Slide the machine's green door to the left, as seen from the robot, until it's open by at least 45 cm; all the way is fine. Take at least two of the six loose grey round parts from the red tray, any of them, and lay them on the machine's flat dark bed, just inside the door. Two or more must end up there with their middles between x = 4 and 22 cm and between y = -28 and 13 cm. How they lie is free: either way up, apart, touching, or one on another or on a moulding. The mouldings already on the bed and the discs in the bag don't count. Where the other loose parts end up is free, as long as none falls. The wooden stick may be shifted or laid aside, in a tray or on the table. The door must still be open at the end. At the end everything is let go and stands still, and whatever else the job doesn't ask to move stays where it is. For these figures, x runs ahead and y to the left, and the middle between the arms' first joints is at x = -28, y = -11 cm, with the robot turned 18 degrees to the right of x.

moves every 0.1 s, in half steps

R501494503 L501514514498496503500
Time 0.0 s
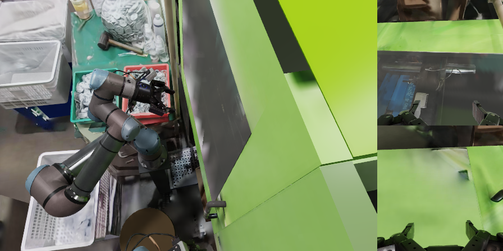C565 R518730237585553503492508599088 L490727382587549499495510599088

R503490506 L503528527498492508500
R497478521504494500500 L486566558492476518500
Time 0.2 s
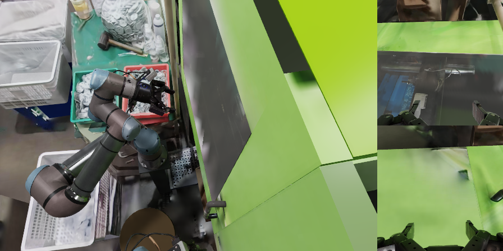C565 R518729237585553503492508599088 L490728384587550500494510599088

R491468536504486500500 L468602585485458526500
R478456559506474501500 L441632605479442534500
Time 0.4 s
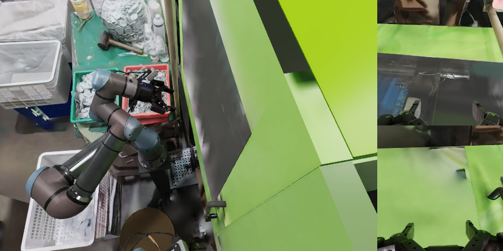C565 R518728239585553505490507599088 L489734388584554505486512598088

R469446576508466502500 L420654618476430539500
R460440592508462502500 L401666623475428541500
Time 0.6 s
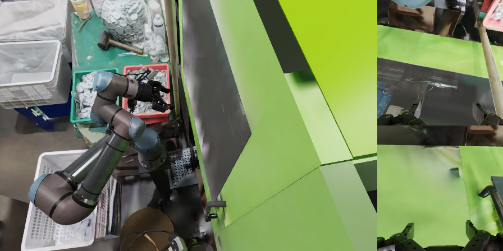C565 R516725243584553512483505598088 L485742395578561514471515595088

R456434604508460502500 L387670625476428544500
R452434611509462500500 L377670621477432545500
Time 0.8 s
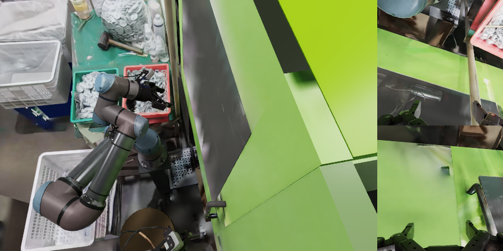C565 R514721249583553520475504597088 L478753403570568522456517588088

R452434615507466499500 L368670617478438547500
R451438617507472499500 L361668613480444548500
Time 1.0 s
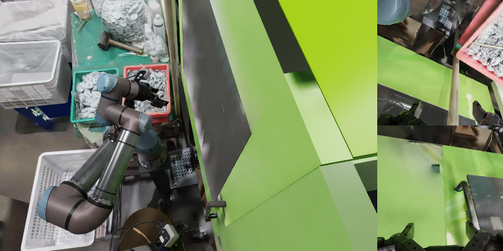C565 R511717255581552526468502595088 L471763410559576527443515581088

R450442619506476497500 L357668608482452549500
R452450606506480497500 L357664601483460550500
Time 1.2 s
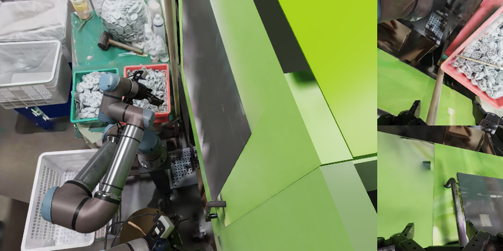C565 R508714262580552531463501593088 L463773417548582530433512573088

R455458596505484496500 L356660594483468550500
R465470574504488497500 L378634574487476543500
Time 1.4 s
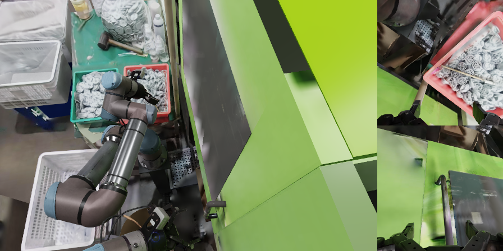C565 R506711268579551535459500591088 L454782423537588530427507568088

R473478556501492498500 L400608556489484535500
R482486536 L432572535494490524500
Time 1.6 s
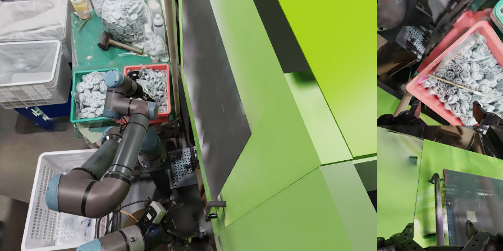C565 R504710272578550537458500591088 L448789427529591530424503565088

R490492522 L459544520497494514500
R493496512 L478524511498498508500
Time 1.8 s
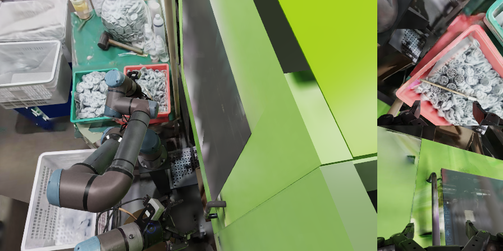C565 R503709273578550537457500590088 L445792429525592529423501564088

R496498507 L490512506
R498498503 L494506503
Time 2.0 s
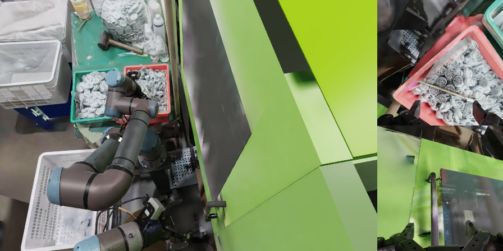C565 R503709274578550537457500590088 L444793429524593529423500564088

L497504501
hold
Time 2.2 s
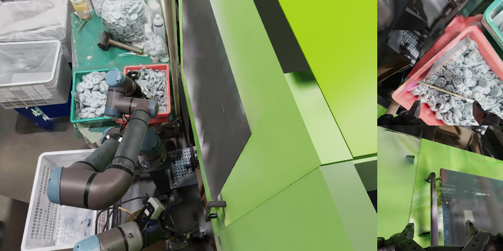C565 R503709274578550537457500590088 L444793429524593529423500564088

hold
hold
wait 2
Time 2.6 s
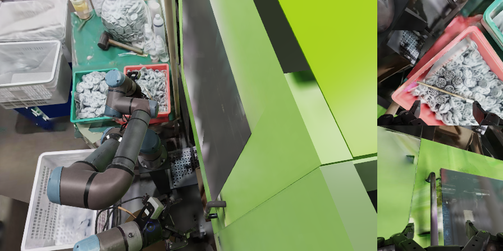C565 R503709274578550537457500590088 L444794429524593529423500564088

R514500503500500500488 L497514501495500504493
R527498506500500500488 L496528503491500509493
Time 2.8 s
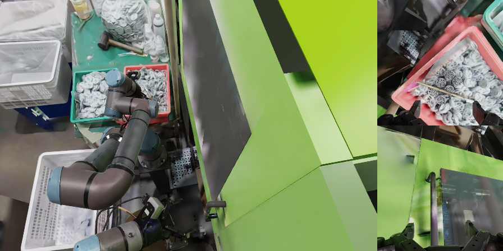C565 R503709274578550537457500590088 L444794429523593528423500564088

R544496511500500500471 L490556506480502516477
R558496514501500498471 L484578507471504523477
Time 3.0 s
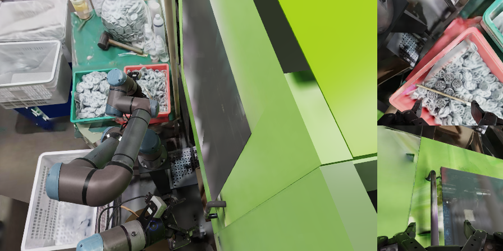C565 R505708275578550537457500590079 L443797429521595525423500564082

R568496518501500498460 L482596508466504529466
R573496520501500498466 L479606509461506533469
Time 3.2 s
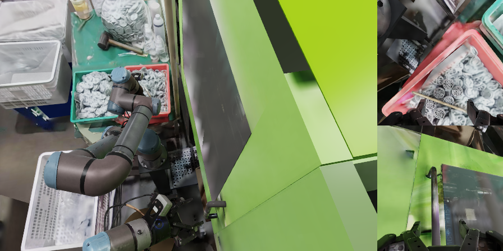C565 R509708276578550537457500590064 L442803429515597518424500565068

R569498520500500500460 L481596510465504531470
R565498523500500500471 L483584509469504526477
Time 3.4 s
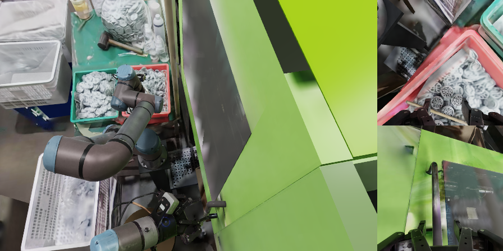C565 R514708277578550537457500590047 L441809430509599510424500565053

R546498521500500500477 L489558508479502518486
R529500518500500500487 L494536506487502511492
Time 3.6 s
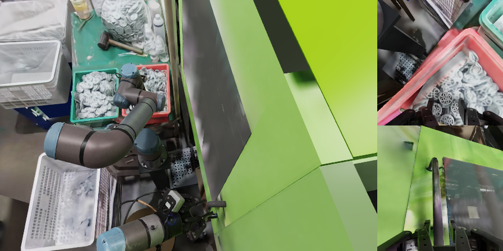C565 R517708279578550537457500590032 L440813430504600504425501566044

R514502517500500500493 L497518505493502508500
R505502516 L500508504
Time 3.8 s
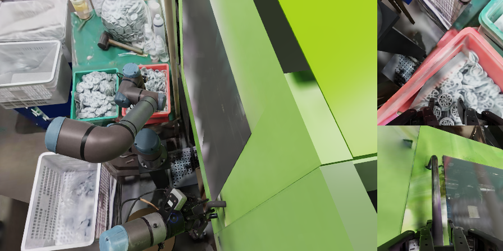C565 R518708280578550537457500590029 L440815430503600502425500566042

R498502520500498500500 L500502504
R496502523501496498500
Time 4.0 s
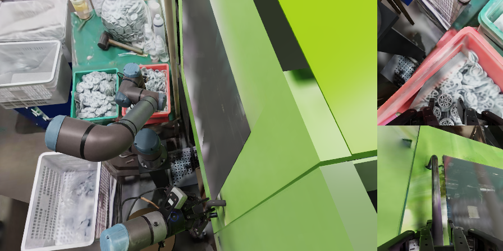C565 R518708281578550537457501590029 L439815431502600502425500566042

R492500539503490499500
R489500553503484499500
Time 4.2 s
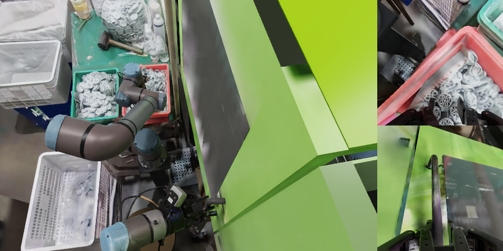C565 R518708282578550538456500590029 L440815431502600502425500566042

R486500579502476497500
R480502601502470497500
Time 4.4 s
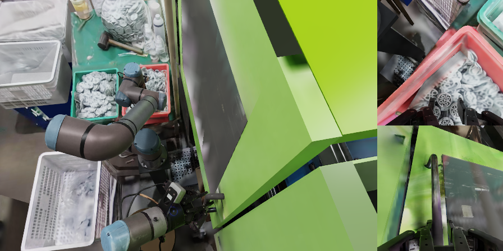C565 R517707286576549542452500588029 L440815431502600502425500567042

R475502630503462495500
R469502654503456495500
